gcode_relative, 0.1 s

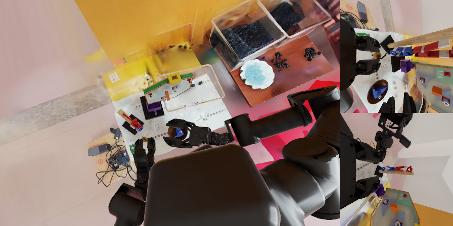R 268 -16 170, 60 75 -27, 79 -61 4, 49. L 290 93 68, 75 -26 -61, -32 -95 1, 24. Camera 158 26 900, 24 -13 -96, -45 -89 1

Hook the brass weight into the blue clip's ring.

T1 G91 G1 X0.0 Y0.0 Z0.0 A0.0 B0.0 C0.0 S48.3
T2 G91 G1 X4.5 Y-3.0 Z-0.9 A0.1 B-0.4 C0.4 S0.0
